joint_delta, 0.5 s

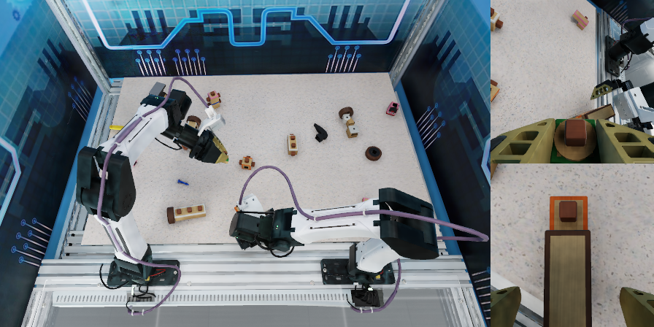R joints 78 87 47 -29 22 45, 121 -10 60, 43 25 -87, 50 -87 -1, 75. L joints -17 104 84 -69 61 49, 283 71 193, -25 -83 -49, -82 -10 57, 30. Camera -165 -2 933, 49 1 -87, -1 -100 -2

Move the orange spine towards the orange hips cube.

R485536488554492483501 L500500500500500500488
